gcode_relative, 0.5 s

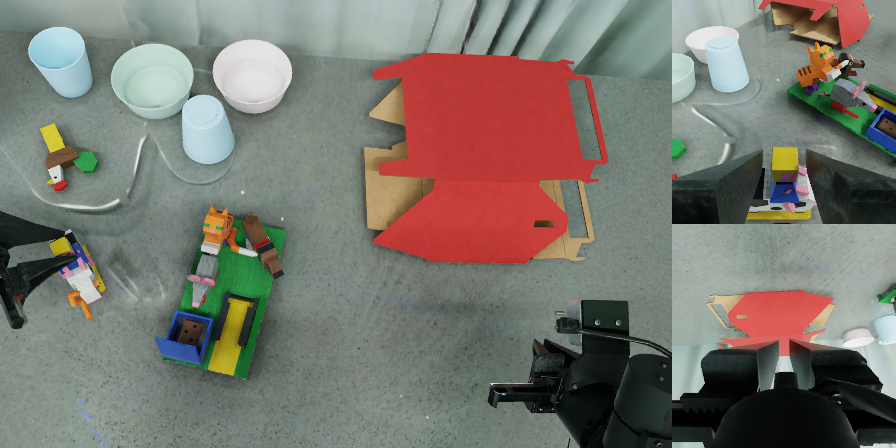R 307 -273 210, 70 5 -71, 0 100 6, 10. L 458 275 111, 43 -76 -50, -87 -50 1, 35. Camera 168 6 853, 40 -9 -91, -2 -100 8

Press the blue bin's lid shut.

T1 G91 G1 X66.6 Y81.2 Z-4.7 A21.5 B3.4 C5.6 S0.0
T2 G91 G1 X-22.1 Y30.3 Z63.6 A0.9 B0.2 C-1.1 S30.6
